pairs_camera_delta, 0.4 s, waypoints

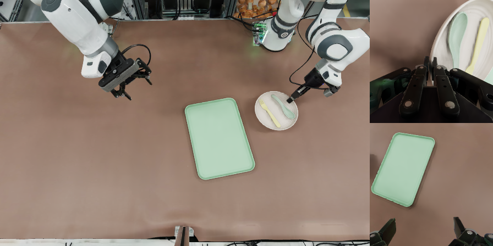R -161 -115 714, 38 46 80, -81 58 5, 86. L 508 -111 948, -38 57 73, -71 33 -62, 5. Camera 937, -2 -34 -94

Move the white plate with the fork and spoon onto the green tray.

R: position x=+0 y=+0 z=+0 | L: position x=-169 y=+57 z=-18 rotation rx=-0.9 ry=-4.0 rz=-10.3 grip=-5
